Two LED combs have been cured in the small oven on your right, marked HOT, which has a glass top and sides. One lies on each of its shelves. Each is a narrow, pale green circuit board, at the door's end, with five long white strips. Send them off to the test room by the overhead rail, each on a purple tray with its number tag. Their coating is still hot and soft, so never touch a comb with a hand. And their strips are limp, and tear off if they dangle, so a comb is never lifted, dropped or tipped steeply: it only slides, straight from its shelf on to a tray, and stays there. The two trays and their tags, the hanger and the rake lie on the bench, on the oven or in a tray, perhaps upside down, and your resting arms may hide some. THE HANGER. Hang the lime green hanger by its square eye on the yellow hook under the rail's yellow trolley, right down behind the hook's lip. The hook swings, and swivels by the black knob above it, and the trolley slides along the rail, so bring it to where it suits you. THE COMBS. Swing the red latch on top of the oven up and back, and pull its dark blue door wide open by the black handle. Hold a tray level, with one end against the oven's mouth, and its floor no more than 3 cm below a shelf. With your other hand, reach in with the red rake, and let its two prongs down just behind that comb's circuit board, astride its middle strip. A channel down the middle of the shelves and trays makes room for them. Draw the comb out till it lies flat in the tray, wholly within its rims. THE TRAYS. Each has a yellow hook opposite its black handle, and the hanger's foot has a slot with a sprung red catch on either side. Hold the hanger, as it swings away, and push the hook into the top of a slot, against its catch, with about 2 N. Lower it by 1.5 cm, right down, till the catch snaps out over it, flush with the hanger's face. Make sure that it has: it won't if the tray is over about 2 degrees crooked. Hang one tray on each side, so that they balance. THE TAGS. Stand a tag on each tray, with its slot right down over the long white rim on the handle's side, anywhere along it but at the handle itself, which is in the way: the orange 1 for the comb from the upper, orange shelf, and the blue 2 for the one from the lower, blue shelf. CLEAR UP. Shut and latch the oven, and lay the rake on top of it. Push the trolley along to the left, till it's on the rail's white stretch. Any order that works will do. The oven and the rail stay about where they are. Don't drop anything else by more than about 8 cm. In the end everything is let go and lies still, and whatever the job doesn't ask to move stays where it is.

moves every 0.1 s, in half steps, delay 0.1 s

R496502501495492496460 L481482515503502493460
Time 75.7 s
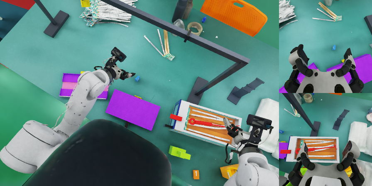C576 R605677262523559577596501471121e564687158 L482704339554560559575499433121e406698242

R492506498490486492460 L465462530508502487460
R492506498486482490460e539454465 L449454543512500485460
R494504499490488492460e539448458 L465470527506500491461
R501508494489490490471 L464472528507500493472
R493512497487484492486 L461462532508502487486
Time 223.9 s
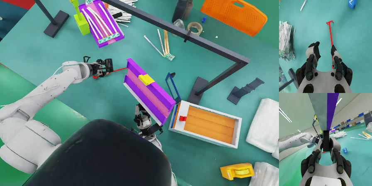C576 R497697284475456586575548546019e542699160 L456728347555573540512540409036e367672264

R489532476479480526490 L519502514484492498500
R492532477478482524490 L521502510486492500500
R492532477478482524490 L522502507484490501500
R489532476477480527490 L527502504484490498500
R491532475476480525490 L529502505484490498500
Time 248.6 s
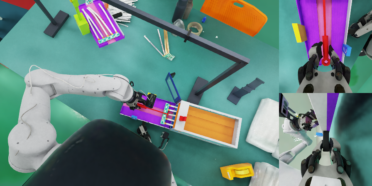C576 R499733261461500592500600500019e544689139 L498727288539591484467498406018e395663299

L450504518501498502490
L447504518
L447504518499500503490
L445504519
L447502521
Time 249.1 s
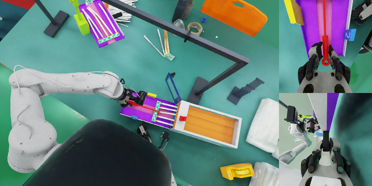C576 R499733261461500592500600500019e544689139 L486727292538591484467497406018e384657297

L445502519
L447502518
L447502518
L445500519
L445500519
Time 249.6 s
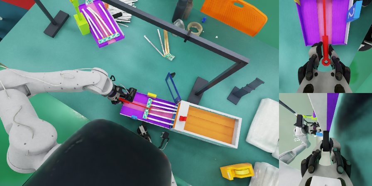C576 R499733261461500592500600500019e544689139 L474727296538591484467497406018e375649293

L445502519
L444502517
L443502518
L447500518
L453500516
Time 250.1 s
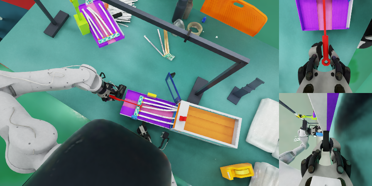C576 R499733261461500592500600500019e544689139 L461727300538591484467497406018e367641289

L465502513
L470502512
L473502510
L475502509
L480502506
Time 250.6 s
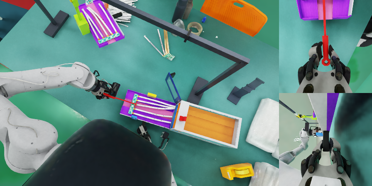C576 R499733261461500592500600500019e544689139 L455727302538591485467497405018e364636287

L482502505
L482502505
L482502505
L483502504
L484502505
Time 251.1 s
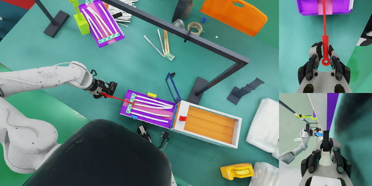C576 R499733261461500592500600500019e544689139 L452727303538591485467497405018e363634286

L488502503
L492502503
L496502501
L496502501
L496502501
L496502501
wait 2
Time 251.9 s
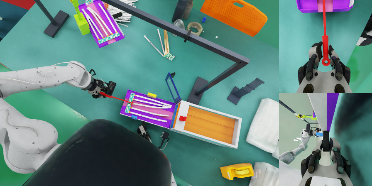C576 R499733261461500592500600500019e544689139 L450727303537591485468497405018e362632285

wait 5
L509466496
L520432494
L552410492
L571410487
L592414480503502493490
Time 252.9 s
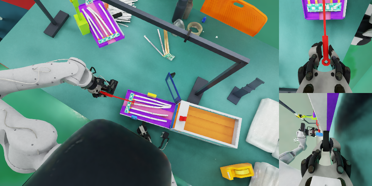C576 R499733261461500592500600500019e544689139 L457713301536592484469496405018e365633287

L599422480503502493490
L602424477501502494490
L603424476501502494490
L603422476500504493490
L602424477500504493490
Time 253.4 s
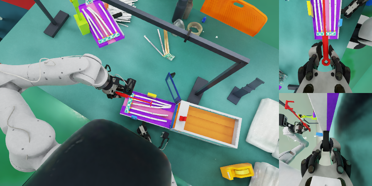C576 R499733261461500592500600500019e544689139 L481695295538591484469497405018e379642298

L602426477
L602428474
L592444476499502496490
L580462479e576476529
L569470481499502496490e566464524
